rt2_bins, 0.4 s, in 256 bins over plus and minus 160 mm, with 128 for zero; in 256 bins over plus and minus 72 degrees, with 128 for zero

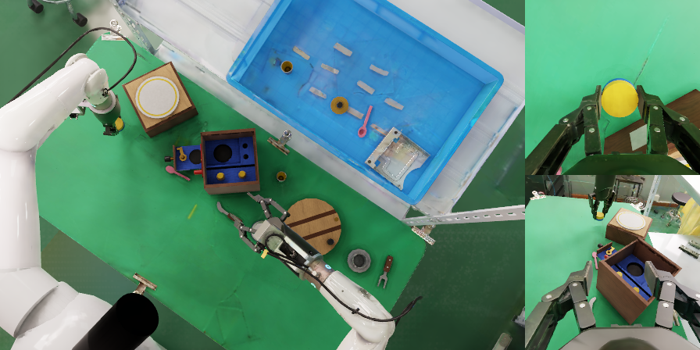R 402 -23 280, 9 91 -41, 99 -3 15, 62. L 384 448 48, -8 10 -99, 85 52 -1, 41. Camera 329 -141 1539, 13 10 -99, 60 -80 0

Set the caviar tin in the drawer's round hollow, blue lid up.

0 128 128 128 128 128 128 86 129 98 151 123 129 141 176
